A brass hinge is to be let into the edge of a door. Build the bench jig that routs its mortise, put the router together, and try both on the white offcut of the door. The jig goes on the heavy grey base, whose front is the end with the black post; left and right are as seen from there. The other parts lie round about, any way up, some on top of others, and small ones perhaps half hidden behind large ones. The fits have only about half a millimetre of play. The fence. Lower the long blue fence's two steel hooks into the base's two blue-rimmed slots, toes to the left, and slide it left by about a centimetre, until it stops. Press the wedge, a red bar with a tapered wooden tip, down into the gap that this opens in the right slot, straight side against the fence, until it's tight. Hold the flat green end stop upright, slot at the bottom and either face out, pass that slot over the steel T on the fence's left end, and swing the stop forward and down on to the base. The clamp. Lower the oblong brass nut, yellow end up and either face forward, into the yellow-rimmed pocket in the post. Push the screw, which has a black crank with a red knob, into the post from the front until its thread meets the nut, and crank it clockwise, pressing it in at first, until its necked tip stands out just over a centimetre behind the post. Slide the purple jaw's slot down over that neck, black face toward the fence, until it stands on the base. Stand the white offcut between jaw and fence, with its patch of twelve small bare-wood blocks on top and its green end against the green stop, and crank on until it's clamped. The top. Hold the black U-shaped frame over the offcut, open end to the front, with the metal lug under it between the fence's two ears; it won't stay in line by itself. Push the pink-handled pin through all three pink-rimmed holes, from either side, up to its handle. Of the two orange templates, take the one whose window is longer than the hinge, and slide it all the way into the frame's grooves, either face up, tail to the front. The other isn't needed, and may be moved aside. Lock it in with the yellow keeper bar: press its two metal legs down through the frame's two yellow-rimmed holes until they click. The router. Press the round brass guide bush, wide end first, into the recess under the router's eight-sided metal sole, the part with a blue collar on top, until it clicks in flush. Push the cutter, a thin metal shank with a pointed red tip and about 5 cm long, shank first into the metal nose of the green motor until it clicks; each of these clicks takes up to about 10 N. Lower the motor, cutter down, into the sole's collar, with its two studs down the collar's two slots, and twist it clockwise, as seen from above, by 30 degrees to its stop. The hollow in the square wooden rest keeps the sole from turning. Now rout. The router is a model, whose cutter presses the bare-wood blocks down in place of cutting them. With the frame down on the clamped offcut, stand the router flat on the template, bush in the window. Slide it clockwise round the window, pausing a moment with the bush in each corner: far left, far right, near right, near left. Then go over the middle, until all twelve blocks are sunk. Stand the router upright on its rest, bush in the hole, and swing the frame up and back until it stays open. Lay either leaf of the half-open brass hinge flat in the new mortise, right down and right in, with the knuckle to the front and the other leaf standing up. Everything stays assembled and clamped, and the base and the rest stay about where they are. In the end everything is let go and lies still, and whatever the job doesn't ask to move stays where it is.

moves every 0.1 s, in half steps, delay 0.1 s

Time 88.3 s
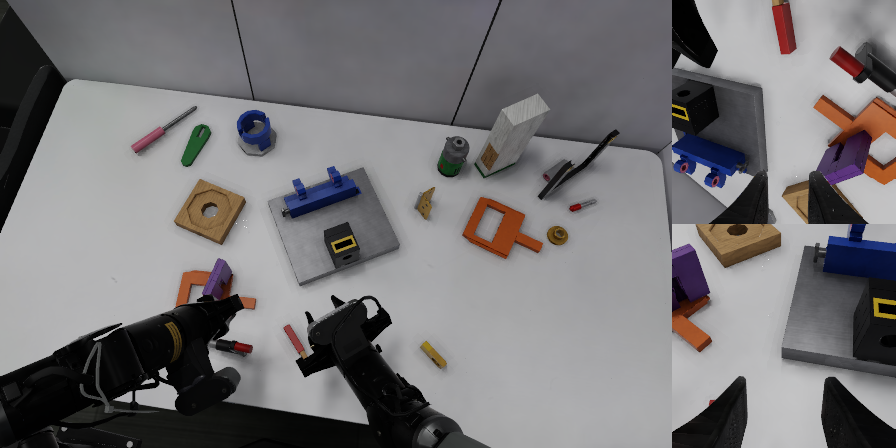C568 R492696296457556571586500552038 L459677290530586542416545469020

R471548450484498490500 L474466488517508483500
R476544453485498492500 L476470492515508483500
R481536461487498494500 L480474491516508485500
R484526466489498494500 L484478490516506485500
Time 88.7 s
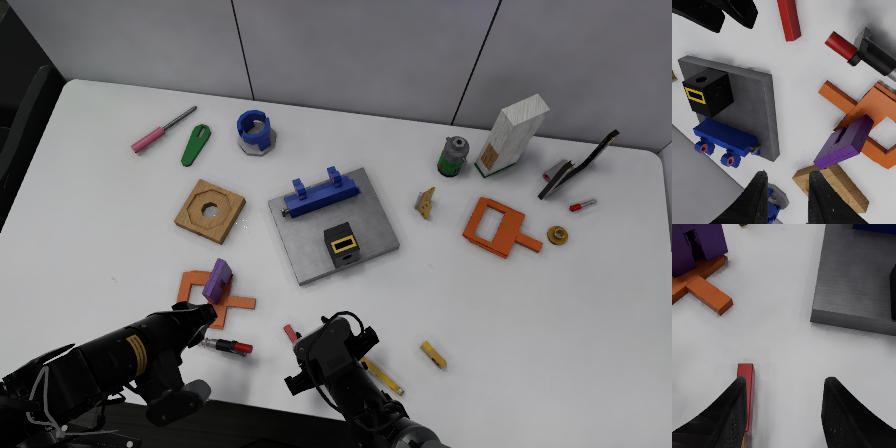C568 R488704289460564566585500552038 L454673288538579548419553476020

R487522472491498495500 L487480492514504487500
R490518475491498495500 L489482496512504490500
R492516477493498497500 L491484497511504492500
R490514477493496497500 L493484497511504492500
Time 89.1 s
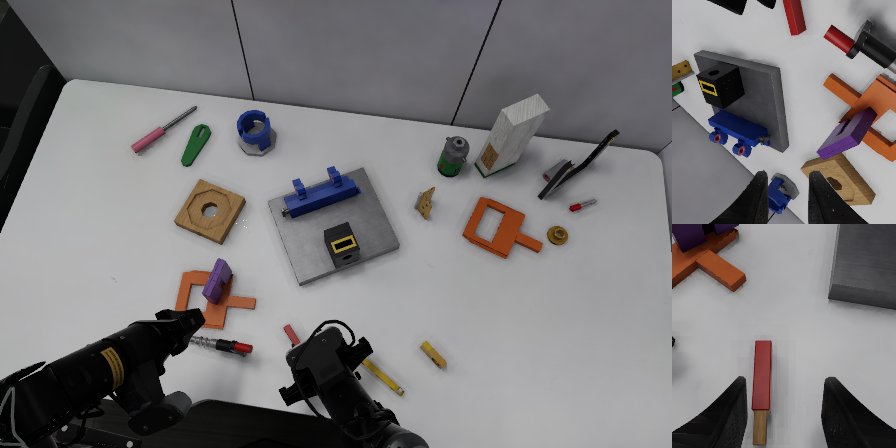C568 R487707285462567563585500552038 L450671286543574551421559481020

R490512479493496497500 L495484497511504492500
R492514479493498497500 L495484497511504492500
R493512481495498497500 L495486497509504492500
R496508487 L498488498505502495500
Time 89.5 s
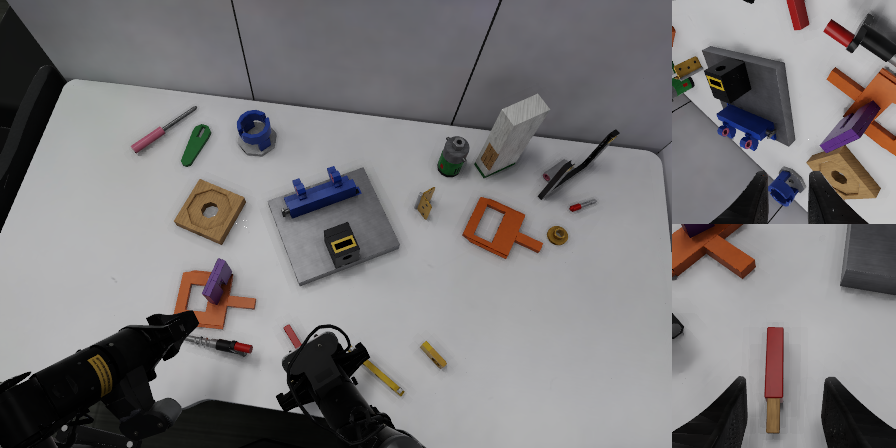C568 R486709283462569561585500553038 L449670286546571554423561485020

R496504490 L502488500503502495500
R497500492 L504490499
R497500492 L504490501
R497500492 L506490501
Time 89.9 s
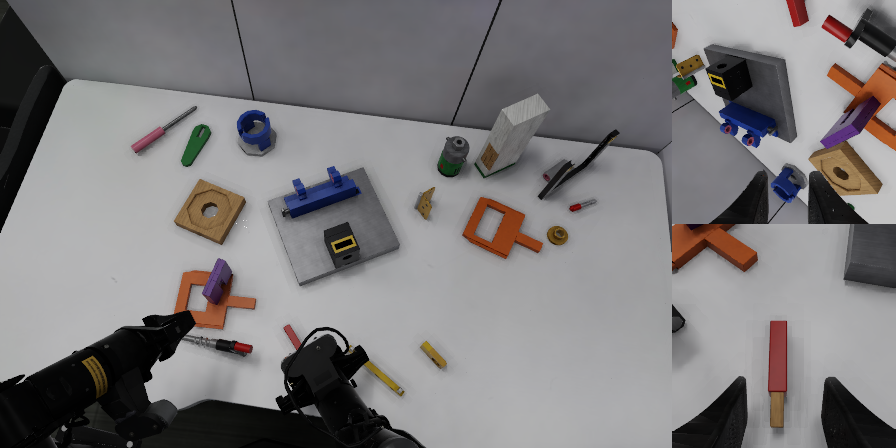C568 R485709282463570561585500553038 L448670286546570555423562486020

R497500494 L506490499
R497500496 L506490499
L504492501
L504494501
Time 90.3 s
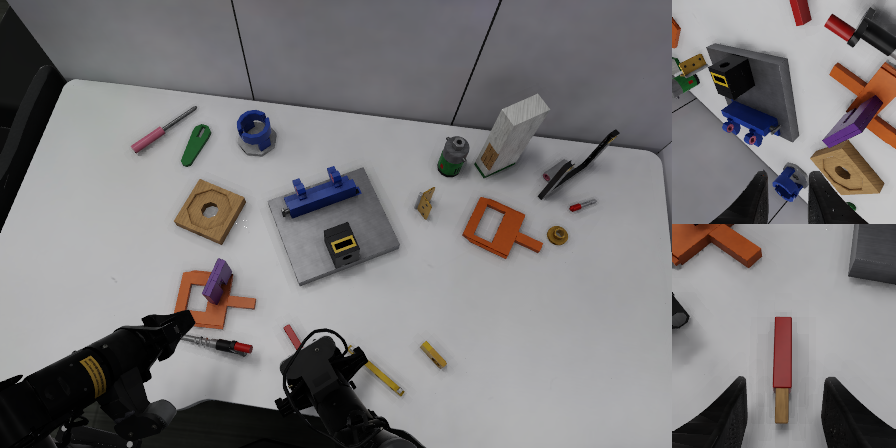C568 R485710281462570560585500553038 L448670286547569555423562486020

L502496502
L502496500
hold
hold
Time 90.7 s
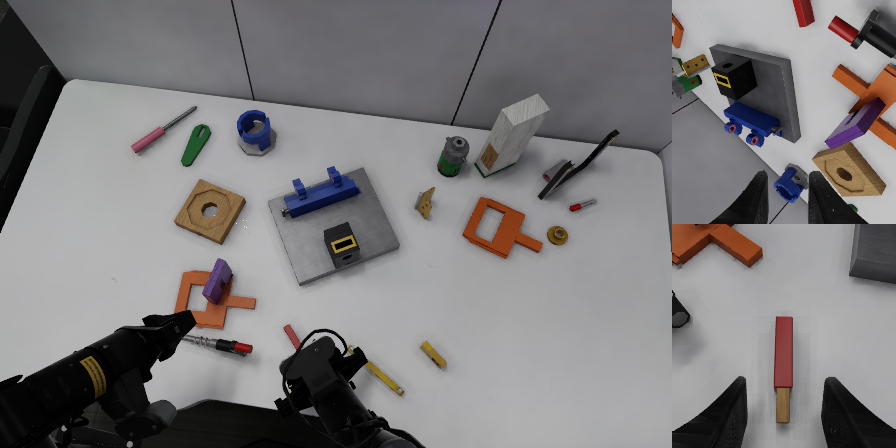C568 R485710281462571560585500553038 L449669285547569555424563486020

hold
hold
hold
R494510511
R487520518
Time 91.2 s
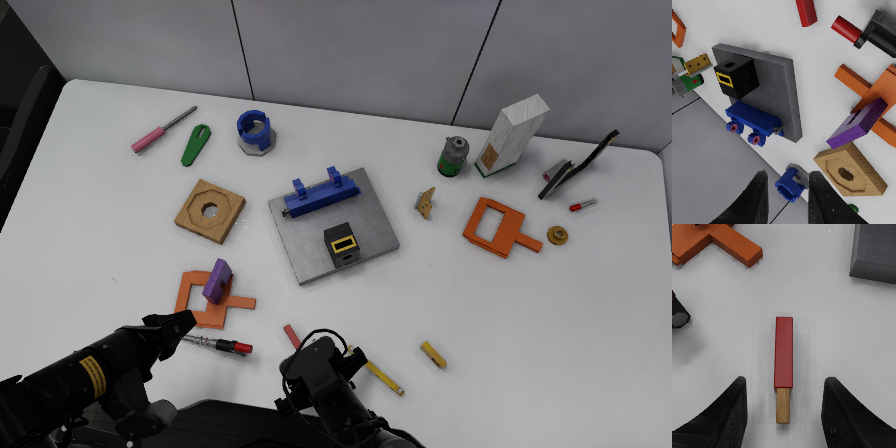C568 R485710282462570560585500553038 L449669285548569555424564486020

R489520518
R493522519
R493520519
R493520519
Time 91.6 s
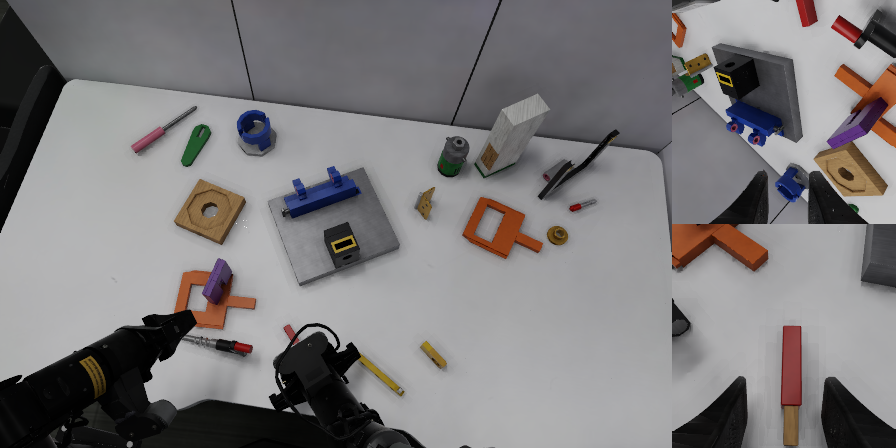C568 R482712283462571559584500554038 L449669285548569555424564486020

R495518519
R499514516
R499512516
R497512517
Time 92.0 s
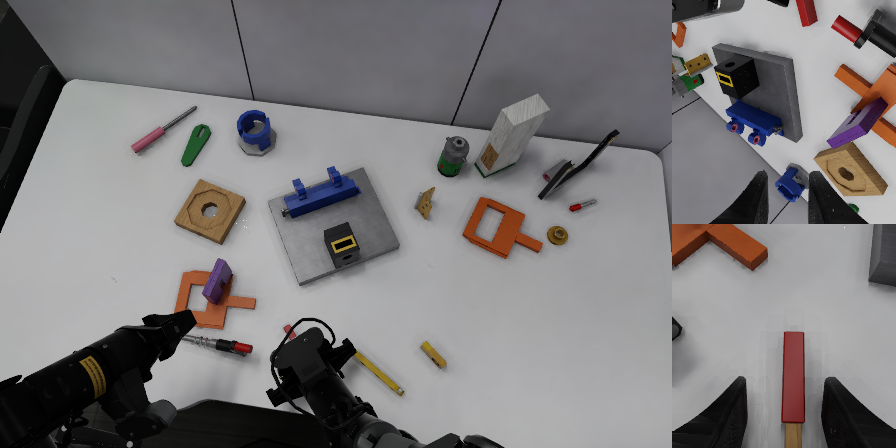C568 R481715285462571559584500554038 L449669286548569555424564486020

R498510514
R500508512
R500506512
R502506510
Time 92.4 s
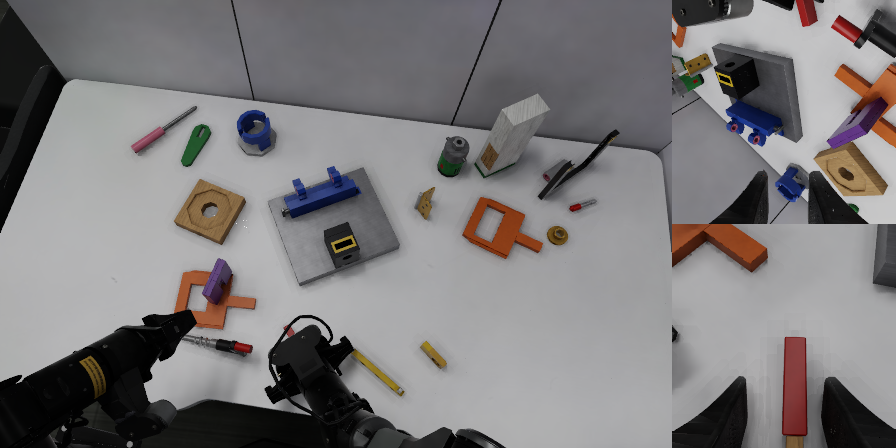C568 R480716286462571559584500554038 L449669286548569555424564486020

R504504510
R505502507
R503502508
R503502508
R503502506
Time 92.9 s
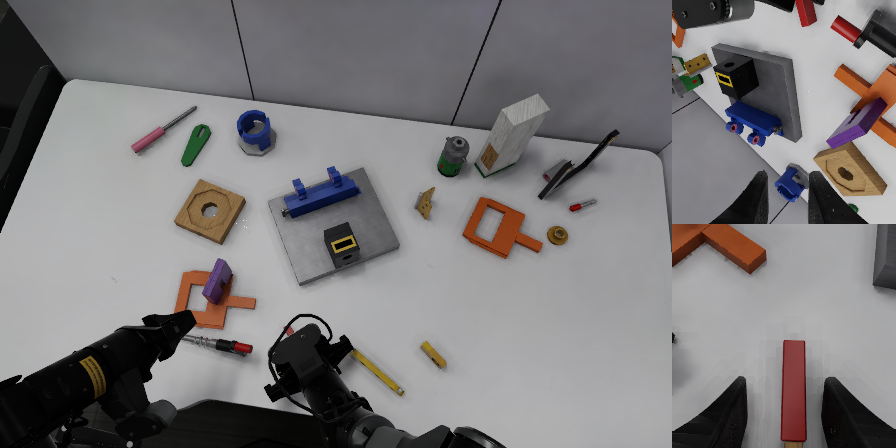C568 R480717287462571559584500554038 L449669285548569555424564486020

R503502504
hold
R500500500498500500462
R500500500498500500462
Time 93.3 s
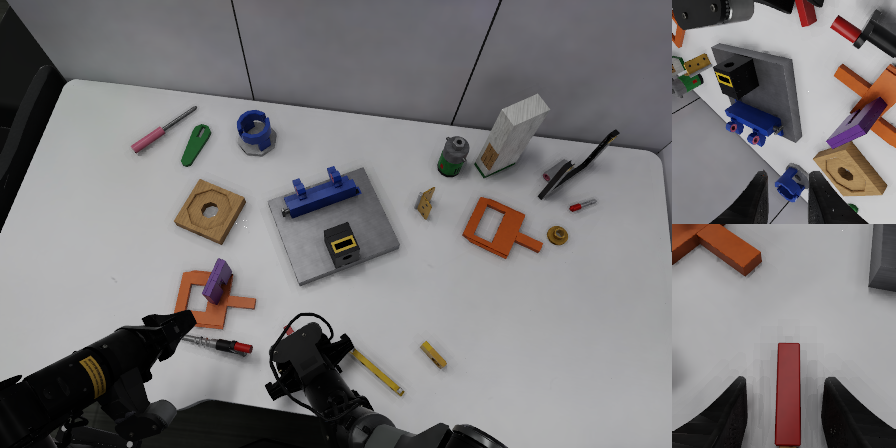C568 R480717288462570560584500554031 L449669285548569555424564486020

R500500500498500500477
R500502498498498498490
R500502498498498498490
R500502498498498498490
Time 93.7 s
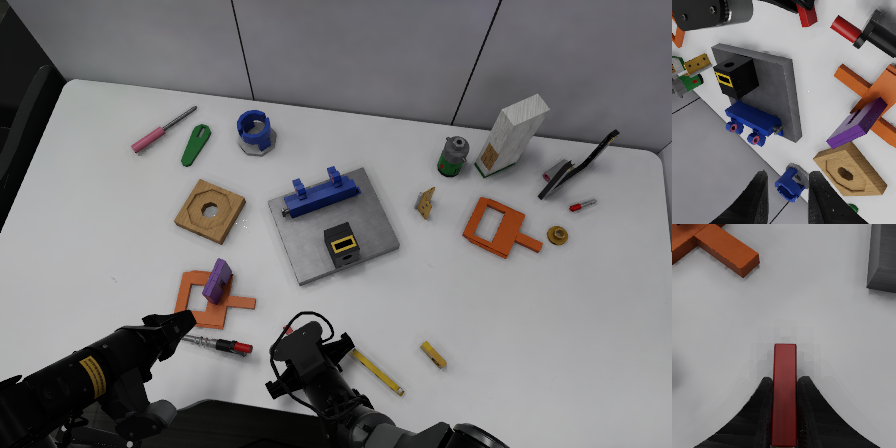C568 R480717288462570560585500553011 L449669285548569555424564486020

hold
hold
R501500496
R501502496
hold
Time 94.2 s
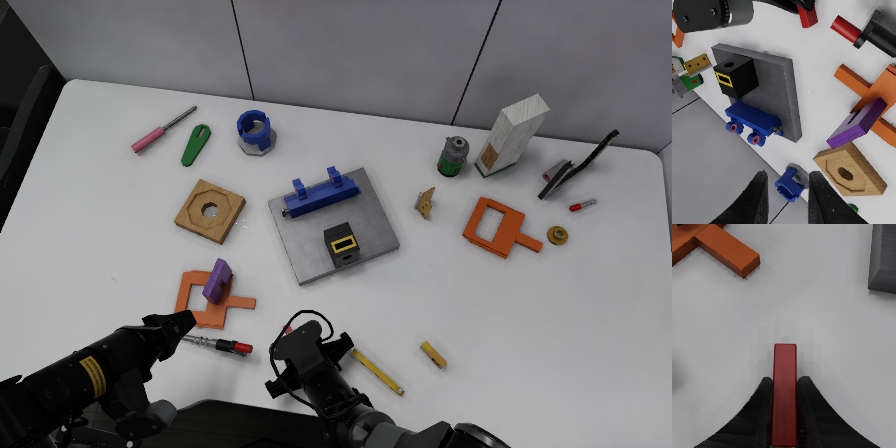C568 R480717288462571559584500554011 L449669285548569555424564486020

hold
hold
hold
R502478500502500500490 L511490504492490491515
R502456502 L519480507485480480515
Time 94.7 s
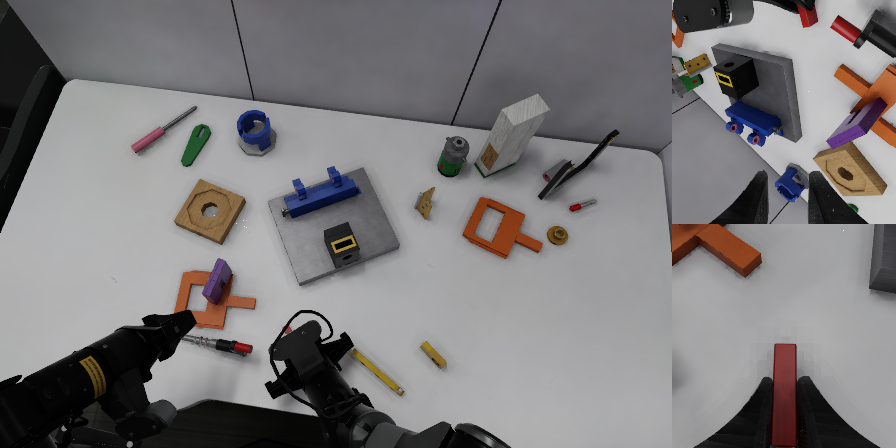C568 R480717288462571559584500554011 L449669286548569555425564486024

R506430511514498502490 L526472508479472473508
R512412520525496502490 L526476510475472474500
R512428520524496500490 L519488507481478481500
R518426523530494499490 L519488507481480483500
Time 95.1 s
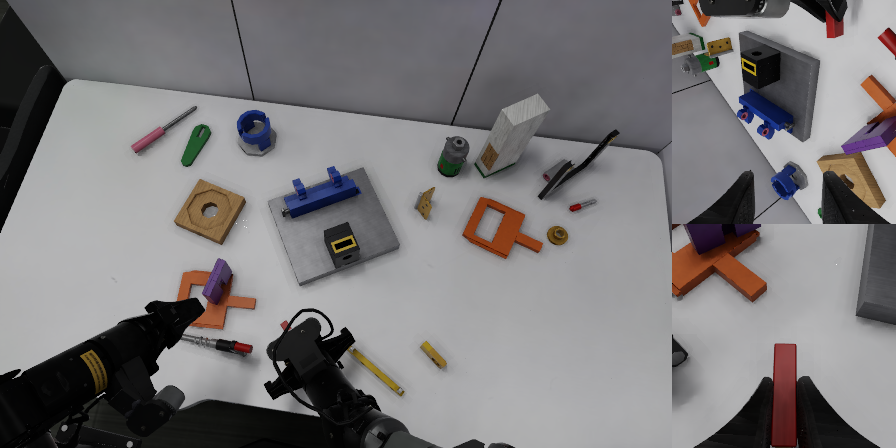C568 R480707288460568561582497557011 L452663287550566556437572471035

R525418526536494498490 L523488506478478479500
R525424526534496498490 L521490505481480483500
R523418527538496498490 L523490504479480481500
R526412524540496495490 L523488506476478480500
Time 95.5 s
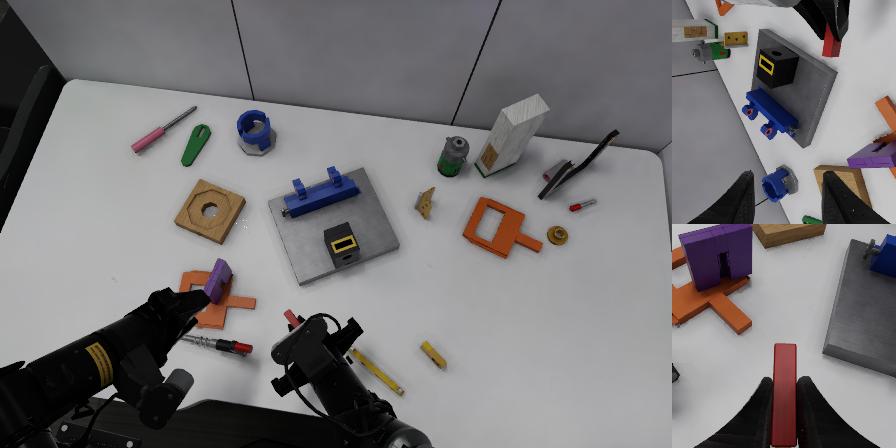C568 R483697291458560568579487560011 L455660288552565555450575458035

R526420520536496496490 L521490507481480483500
R530416519538498496490 L523488504479478481500
R536414518540500495490 L525488504476478480500
R531422517536500496490 L521490507481480483500
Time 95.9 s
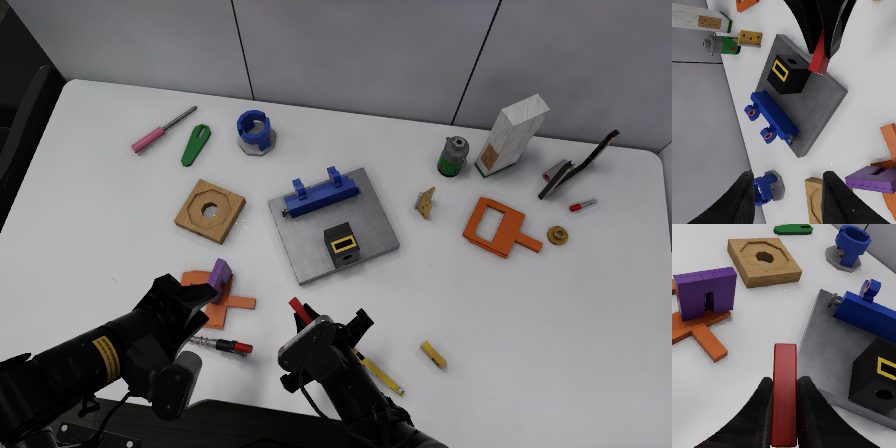C568 R487685293456548576576474560011 L459656289553565554464575445035

R535418514538500496490 L523490506479480481500
R538414512539502493490 L525488506476478480500
R536422510537502494490 L523490504479482483500
R540420507537504494490 L525490504479480481500
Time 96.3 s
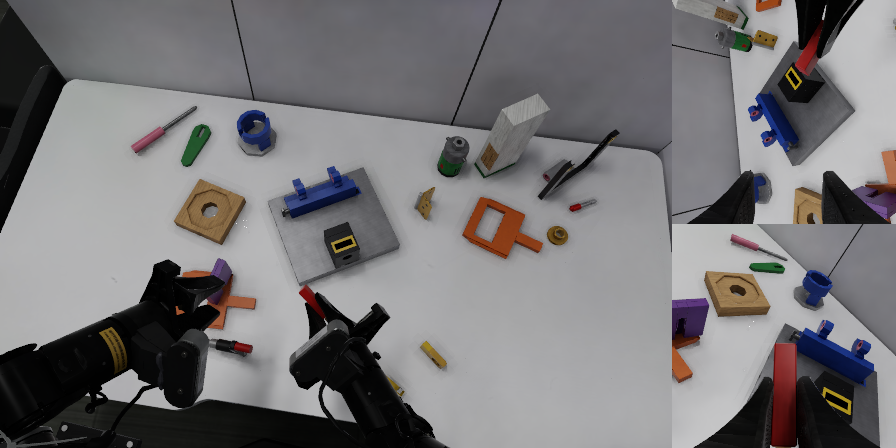C568 R491673294456536583573461556011 L462653290554564554479573434035

R547416504539504493490 L527490504476478480500
R541426503535504494490 L525492502479480481500
R545422501537506494490 L525490504477480482500
R548418498539508493490 L527488504476480480500
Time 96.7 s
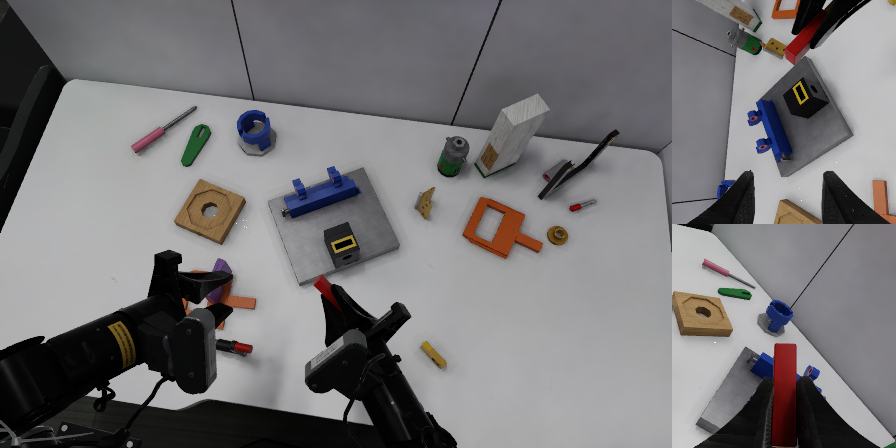C568 R497663294458523588571449548011 L465650291556564553495566425035

R544428499535508494490 L525492504479482483500
R550426496537508494490 L527492504477480482500
R553422491539510491490 L529490503474478480500
R549430490535510494490 L525490502479482481500
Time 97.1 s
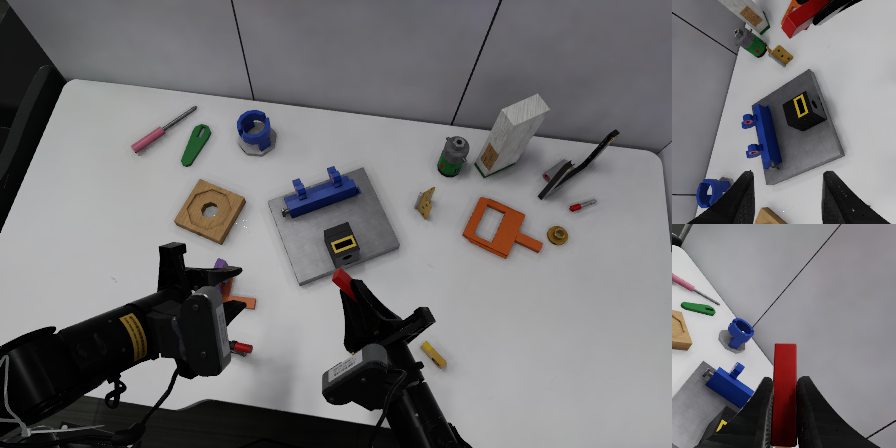C568 R503652293460509591569438537011 L469648292557564552510557419035

R551428487535512494490 L527492502477480482500
R558428484537514494490 L531492501474480480500
R552436485533512492490 L527492502477482484500
R556436482535514492490 L527492502477482482500
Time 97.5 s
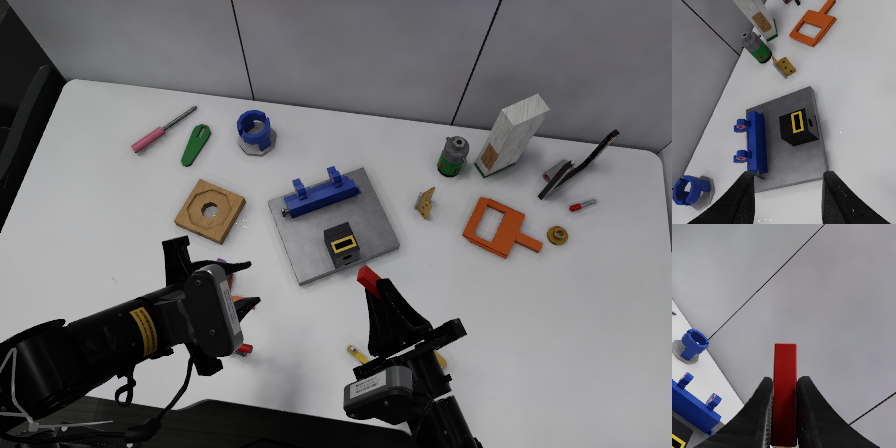C568 R511642290464495593567429522011 L473645292558563551525546415035

R561432478537516492490 L531490501474480480500
R553440479532514495490 L527494502477482484500
R536458486522510498490 L531492501474480480500
R519476495512506500490 L533490501470478479500
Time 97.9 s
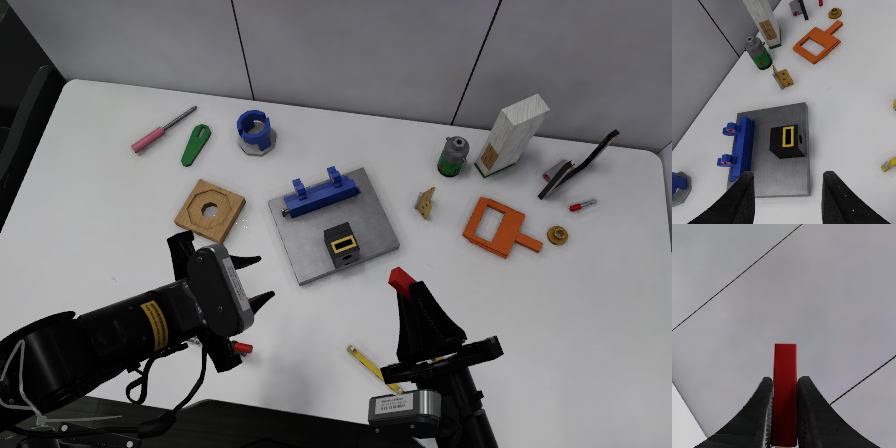C568 R518634287469483593564423507011 L477642292559563550538533414035

R512486498508504501490 L538486500465474475500
R510488498507504503490 L540486499465472473500
R510488498507504503490 L540486499463472474500
R510486498507504503490 L541488501463472474500
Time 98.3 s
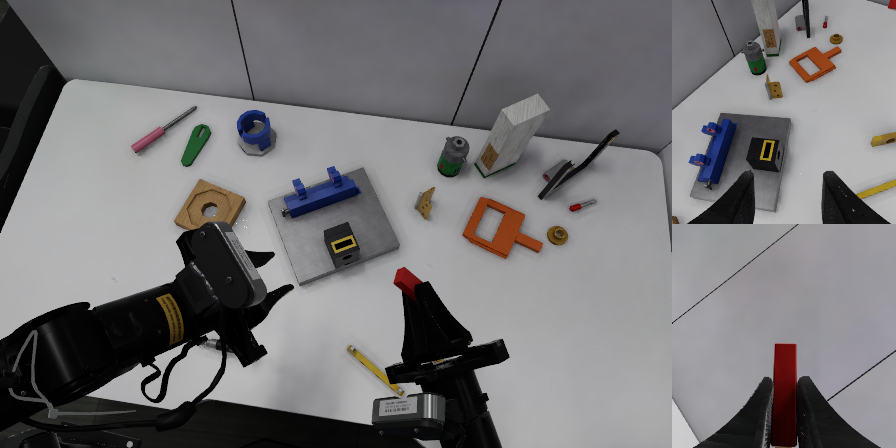C568 R519633287470481593563423505011 L482639292561562548554512417035

R506490497505502503490 L541488501465474475500
R504494497 L540488497463474476500
L540488497463474476500
L540488497463474476500
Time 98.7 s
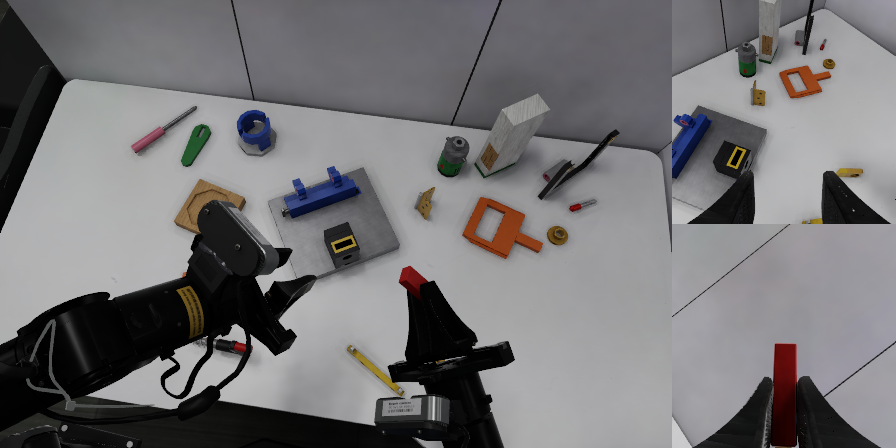C568 R520632287471479593564423502011 L488635292563562547566488426035

L540488497463474476500
L540490495461474476500
L542490495461474476500
L542490495461474476500
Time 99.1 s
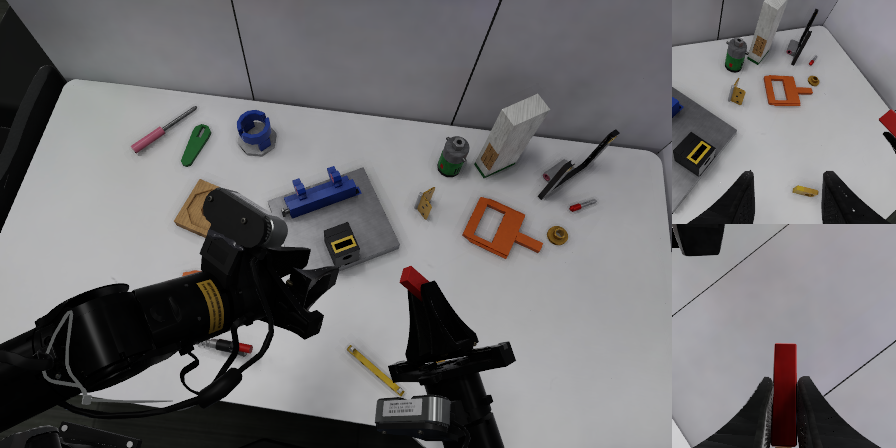C568 R520632286471478593564423502011 L494632292565561544573465441035

L542492495461474476500
L541492493462476478500
L541492493462476478500
L541494493462476478500
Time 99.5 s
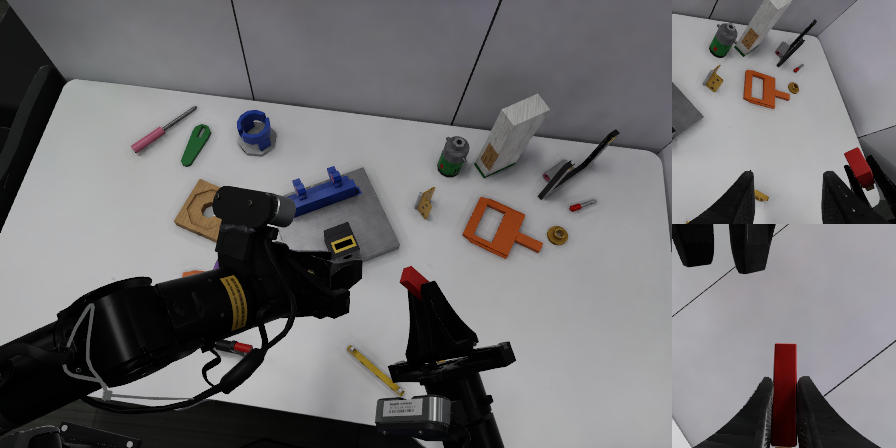C568 R520632286471478593564423502011 L500629291567561542574445462035

L528500495473484486500
L525500494476486488500
L525500494476486490500
L527500493476486488500
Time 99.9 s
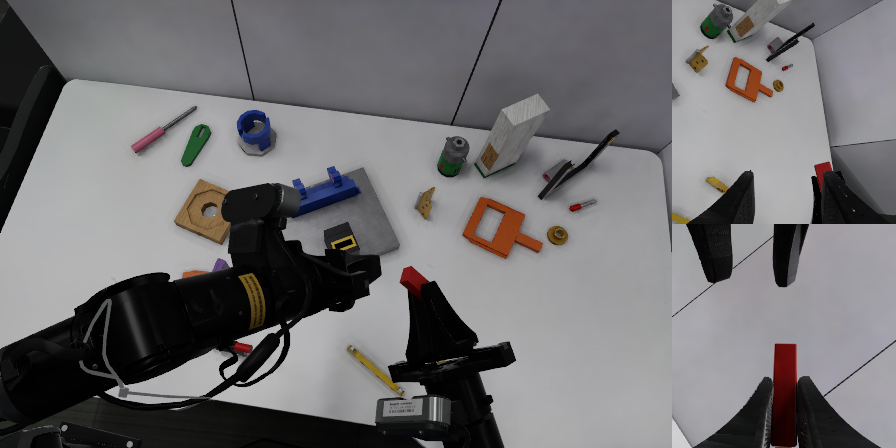C568 R520632286471478593564423502011 L504627290569560540571433479035

L522504496482490491500
L520506497485492492500
L520504497485492492500
L521500494482492491500
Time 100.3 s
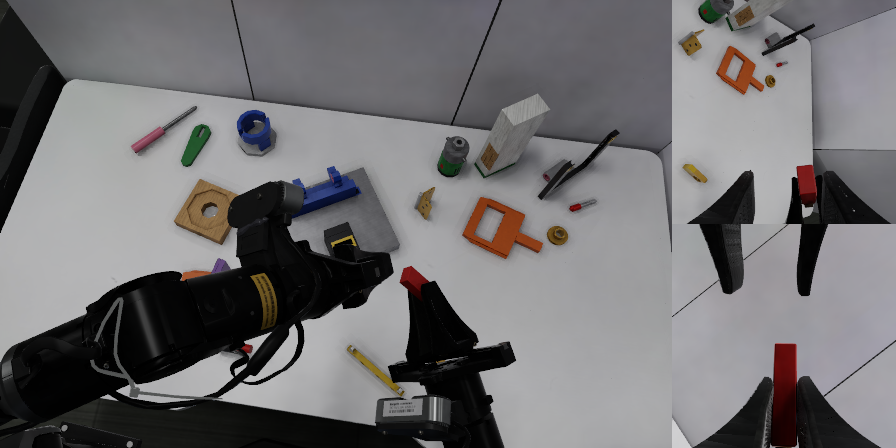C568 R520632286471478593564423502011 L507626289570560539568427491035

L523500494480490491500
L519504495485494494500
L514508498489496498500
L510510498
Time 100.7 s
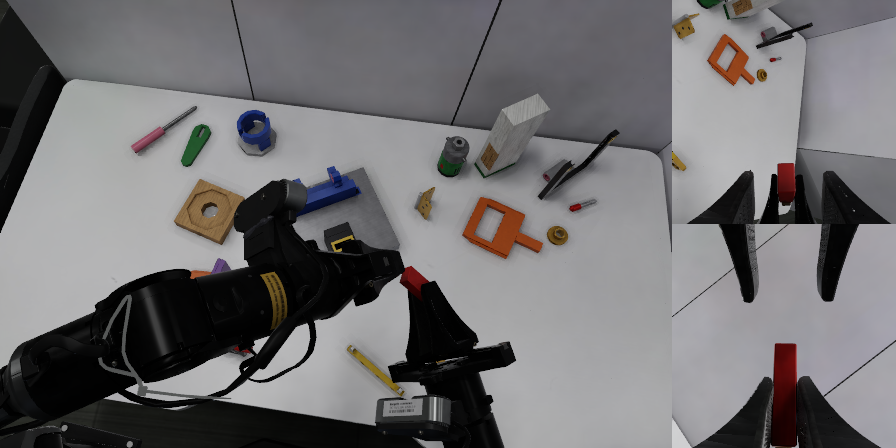C568 R520632286471478593564423502011 L509625289571560537564423501035

L508510499
L506510499
L506508499
L506508499
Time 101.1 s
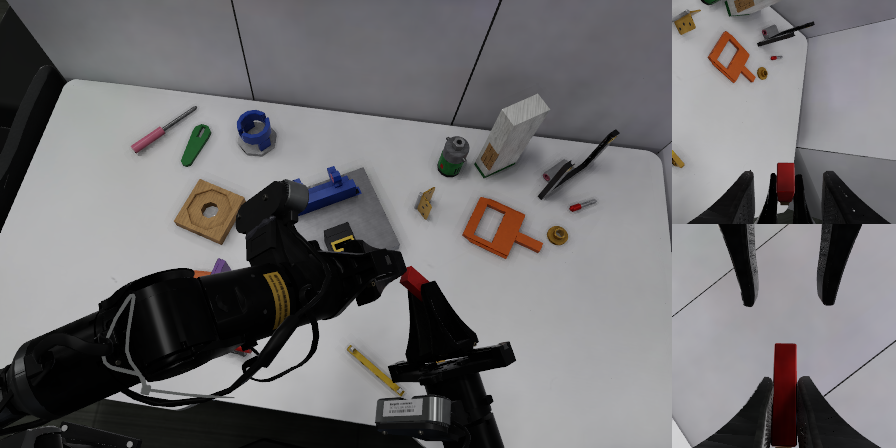C568 R520632286471478593564423502011 L510625288571560537564423503035

L504504499
hold
hold
hold
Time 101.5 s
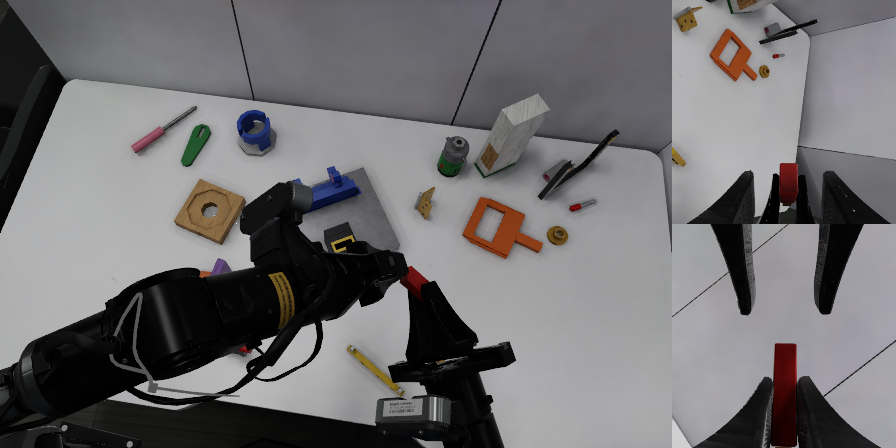C568 R520632286471478593564423502011 L510626288571561536564424503035

L513508504
L522516509
L522514509
L522512509
L520506509
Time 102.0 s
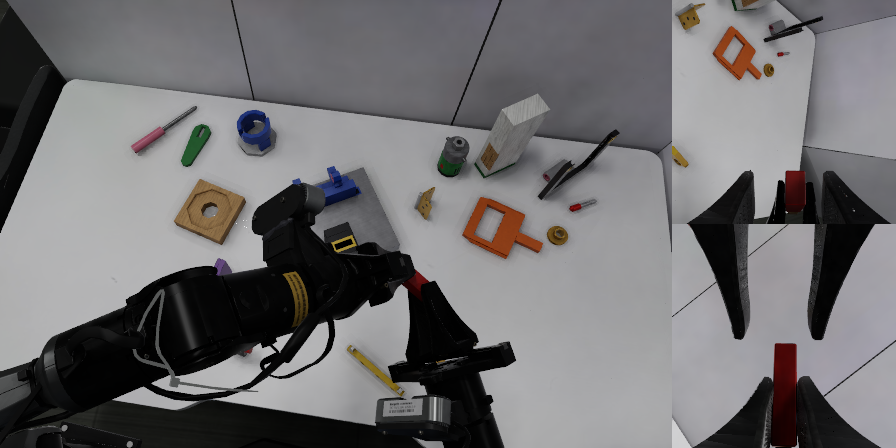C568 R520632286471478593564423502011 L513629289569563536566425503035

L520504511
L520504509
L513500508
L514500510
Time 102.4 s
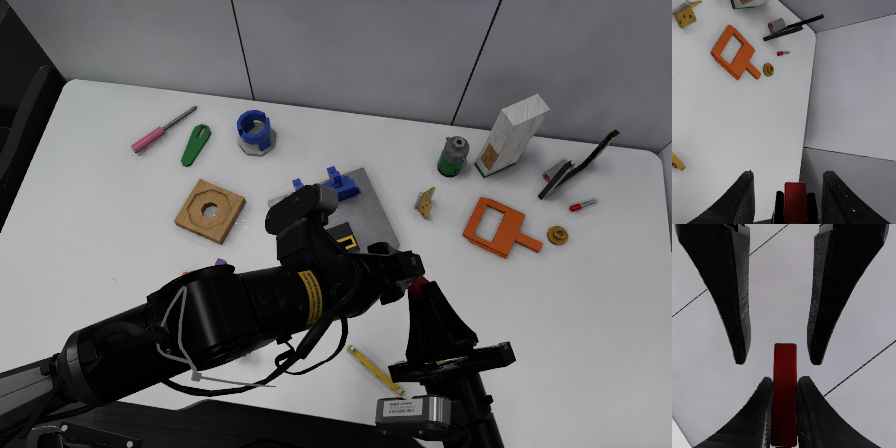C568 R520632286471478593564423502011 L515631290569563535566425503035

L514500510
L512500510
L510498511
L508496509
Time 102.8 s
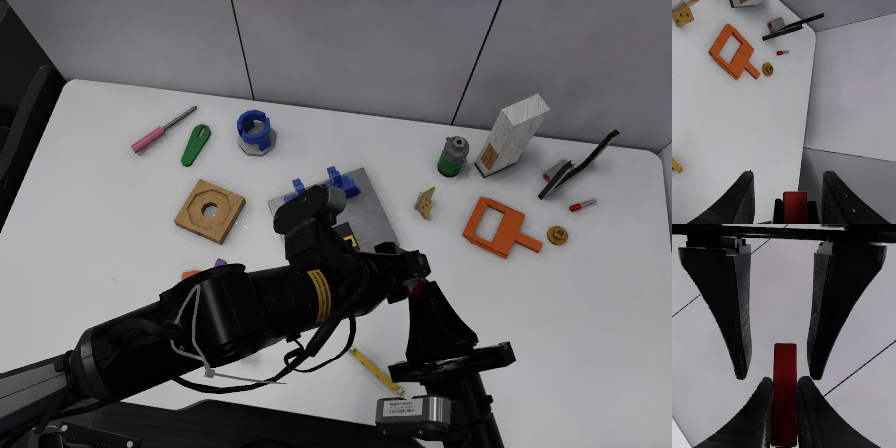C568 R520632286471478593564423502011 L517633290570563535566425503035

L506494509
L503494508
L501492508
L501492508
L501494508
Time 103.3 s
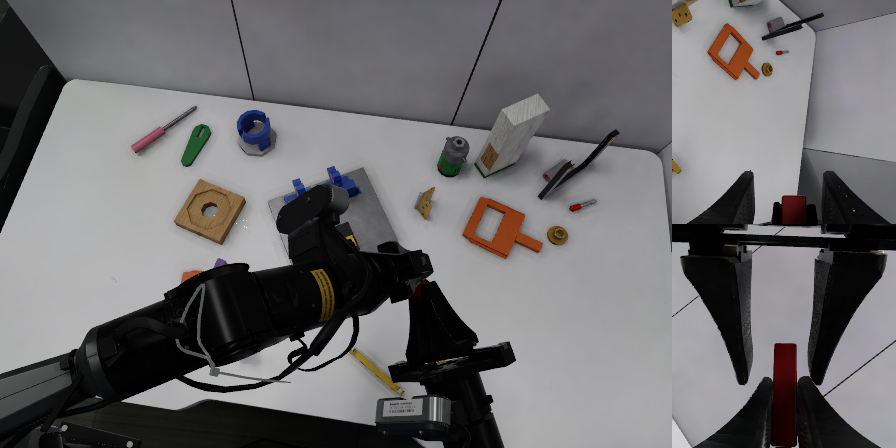C568 R520632286471478593564423502011 L518633291570562535566425503035

L501494506
L501496504
hold
hold
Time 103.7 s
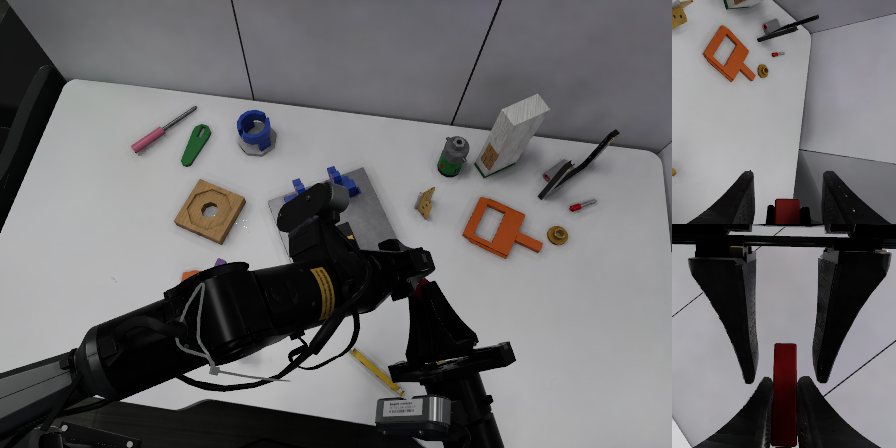C568 R520632286471478593564423502011 L518632291571561536565424503035

L500500500500498500466
L500500500500498502466
L500500500498498500480
L498500502500498500490
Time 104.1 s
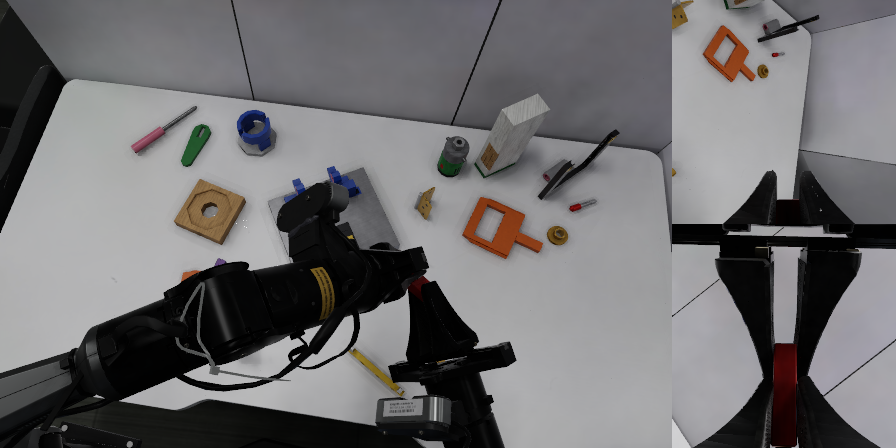C568 R520632286471478593564424502011 L518632291570561536565424503011

L498500502500500500490
L500500500500500500490
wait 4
R500500500500500500514
R500500500500500498512
R500500500500500500508
hold
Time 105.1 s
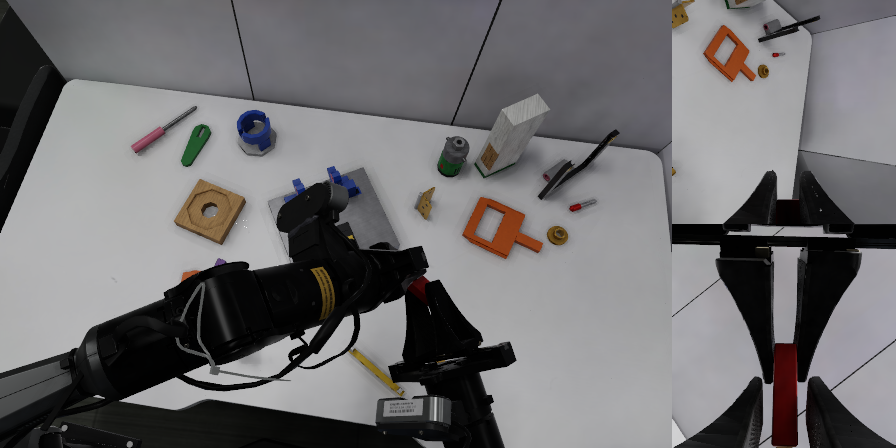C568 R520632286471478593564423502022 L518632291570561536565424504011

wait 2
R507504481
R513510459
R518496450503498506500
R521478454506496511500
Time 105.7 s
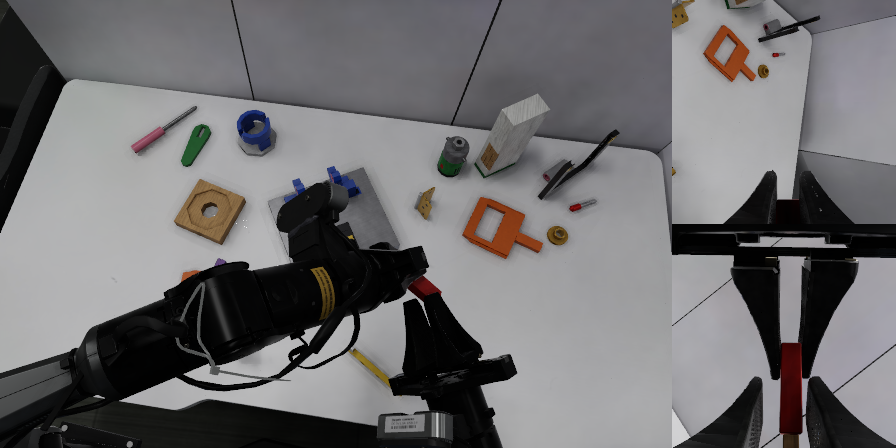C568 R520632282469478593564424503022 L518632291570561536565424504011

R518448473511492518500 L505514517507508507490
R512426486517488519500 L512526533514514514490
R505424495517486519500 L515534540517518517490
R503420504520484521500 L518544546519522519490
